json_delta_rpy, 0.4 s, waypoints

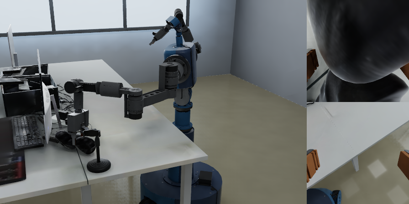R 326 -490 380, 71 1 -70, -1 -100 -3, 68. L 453 599 58, 2 14 -99, 12 98 14, 68. Base. Head 24 41. Camera -267 1974 818, 22 -91 -34, -97 -23 0

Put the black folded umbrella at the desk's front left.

{"right": {"position": {"x": 0.4, "y": -0.1, "z": 0.1}}, "left": {"position": {"x": -0.4, "y": 3.0, "z": -8.2}, "rotation": {"roll": 0.1, "pitch": 0.1, "yaw": -0.3}, "grip": 0.22}, "head": {"pan": -0.1, "tilt": 0.0}}
